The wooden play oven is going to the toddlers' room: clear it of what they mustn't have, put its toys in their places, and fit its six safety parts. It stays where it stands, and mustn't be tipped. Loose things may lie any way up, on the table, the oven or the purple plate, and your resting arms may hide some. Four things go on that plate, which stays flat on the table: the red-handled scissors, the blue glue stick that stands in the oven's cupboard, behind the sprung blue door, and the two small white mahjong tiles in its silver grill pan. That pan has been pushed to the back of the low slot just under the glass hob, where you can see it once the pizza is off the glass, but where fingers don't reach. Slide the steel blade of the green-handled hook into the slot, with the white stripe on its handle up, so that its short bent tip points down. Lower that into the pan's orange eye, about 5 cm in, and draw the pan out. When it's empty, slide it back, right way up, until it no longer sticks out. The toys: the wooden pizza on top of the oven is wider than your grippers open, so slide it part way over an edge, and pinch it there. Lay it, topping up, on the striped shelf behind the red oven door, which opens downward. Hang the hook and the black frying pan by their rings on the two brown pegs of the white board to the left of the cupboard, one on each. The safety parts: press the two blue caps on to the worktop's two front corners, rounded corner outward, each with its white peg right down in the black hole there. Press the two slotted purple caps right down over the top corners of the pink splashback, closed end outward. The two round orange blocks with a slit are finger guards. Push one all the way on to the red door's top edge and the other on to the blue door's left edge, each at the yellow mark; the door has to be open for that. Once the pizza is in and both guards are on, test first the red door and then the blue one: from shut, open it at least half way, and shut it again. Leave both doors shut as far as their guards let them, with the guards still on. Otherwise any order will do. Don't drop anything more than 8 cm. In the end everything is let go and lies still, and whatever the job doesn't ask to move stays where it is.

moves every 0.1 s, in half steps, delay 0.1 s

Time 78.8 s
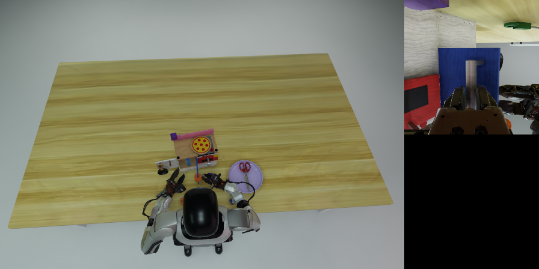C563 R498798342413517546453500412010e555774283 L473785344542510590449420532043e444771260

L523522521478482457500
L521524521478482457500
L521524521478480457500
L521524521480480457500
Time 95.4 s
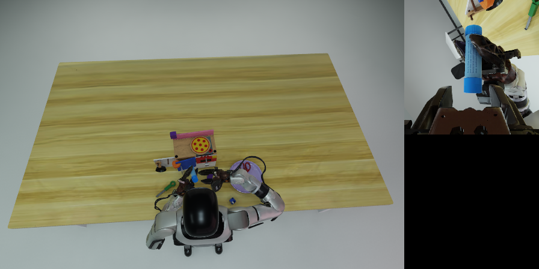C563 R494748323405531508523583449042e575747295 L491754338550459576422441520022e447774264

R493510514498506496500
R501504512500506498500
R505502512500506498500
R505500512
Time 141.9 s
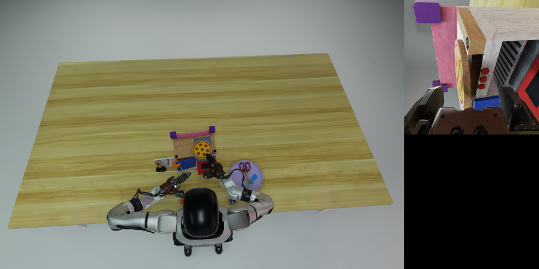C563 R504775358444513582507599489057e567759298 L487748329585485550501405470045e419730281

R500496492525492515487
R500500492517494511491
R498502492508496506494
R498506494
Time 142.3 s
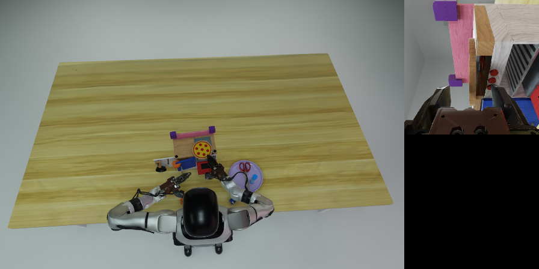C563 R504774358441500581501600500046e567760296 L487748329585485550501405470045e419730281

R498506494
R498506494
R498506494
R498508494
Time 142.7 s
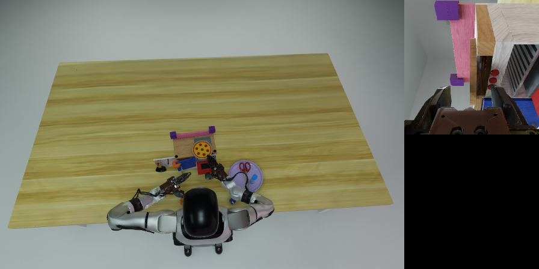C563 R504774358441500581501600500045e567760296 L487748329585485550501405470045e419730281

R498506494
R498504496
R498502496
hold
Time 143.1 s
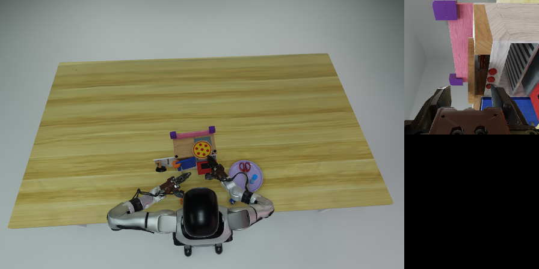C563 R504774358441500580500600500045e567760296 L487748329585485550501405470045e419730281

hold
hold
hold
R492500510
R483500519
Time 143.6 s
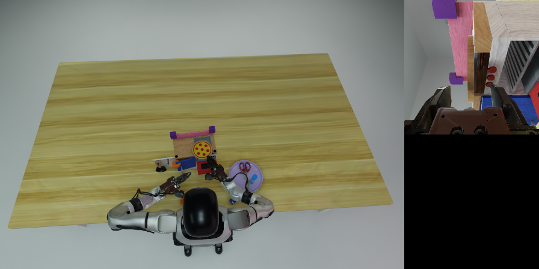C563 R504774357440500580500600499045e566760296 L487748329585485550501405470045e419730281

R481500525
R485502523
R493502514
R498502508
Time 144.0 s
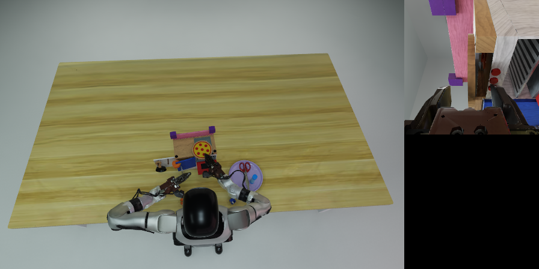C563 R500774360440500580500600500045e564762298 L487748329585485550501405470045e419730281

R500502504500500500469
R500500504500500500469
R500498502500500500481
R498496502
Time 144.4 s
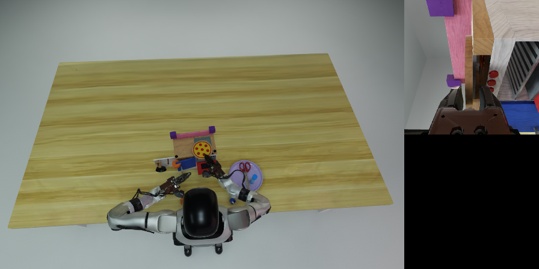C563 R501775361440501580501600500015e564762299 L487748329585485550501405470045e419730281

hold
hold
hold
R500500500500500500484
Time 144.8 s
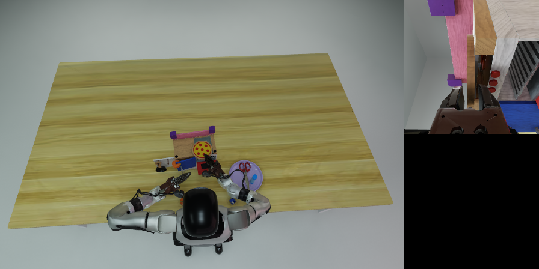C563 R501774361440501580501600500015e564762299 L487748329585485550501405470045e419730281

R500500500500500500484
R500500500500500500493
R500500500500500500493
R500500500500500500493
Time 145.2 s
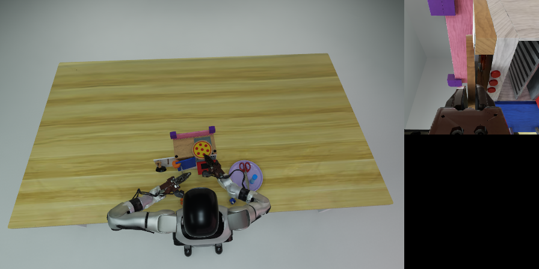C563 R500774361440501580501600500007e565761298 L487748329585485550501405470045e419730281

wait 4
R502492490500498500493
R507484478500496500493
R521484445500482500493
R532490419502472500493
R537492400502462502493
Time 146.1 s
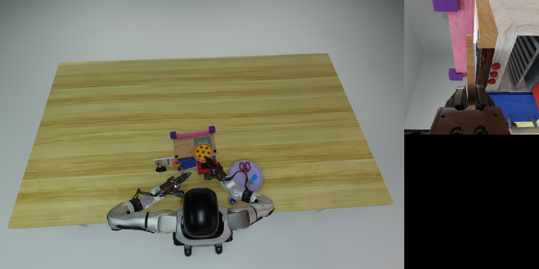C563 R505774353435503576504600499007e569756295 L487748329585485550501405470045e419730281

R531488391500458506493
R524522421500460506493
R514556451498462506493
R509582482498472502493
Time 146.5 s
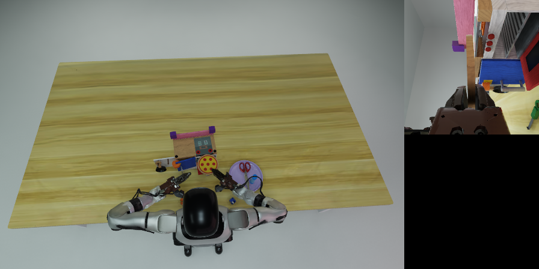C563 R509776340419499558499600501007e575749290 L487748329585485550501405470045e419730281

R512588495496480498493
R510568500496488498493
R512552501496492496493
R512530499498496496493
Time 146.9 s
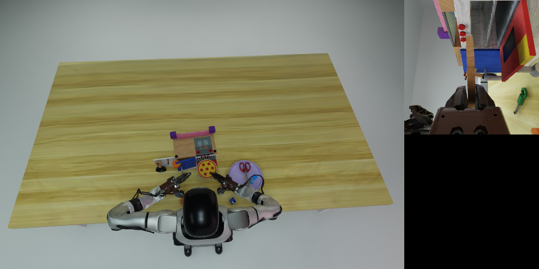C563 R510787339413500550500600500007e572754293 L487748329585485550501405470045e419730281

R508516498
R506508498
R504504498
R504504498
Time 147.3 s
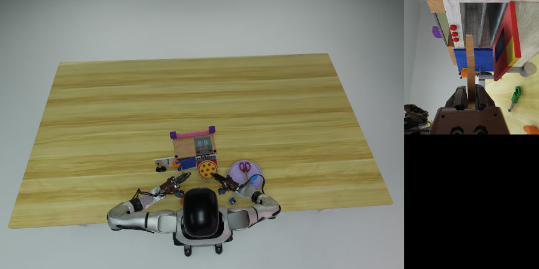C563 R511788339413500549500600500007e571755294 L487748329585485550501405470045e419730281

R504504498
R502504498
hold
hold
